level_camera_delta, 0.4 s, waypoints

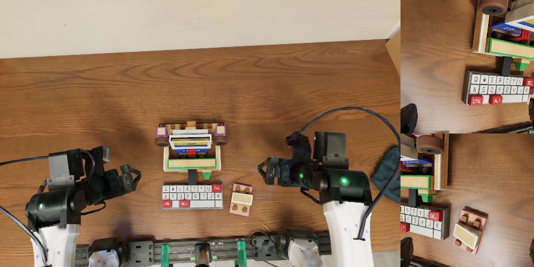R 196 711 166, -38 87 33, 92 38 6, 92. L -216 710 138, 33 86 39, 89 -42 17, 92. Camera 911, -1 94 35, 100 1 0

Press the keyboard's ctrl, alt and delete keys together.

R499498500501500501501 L497499507501501501501
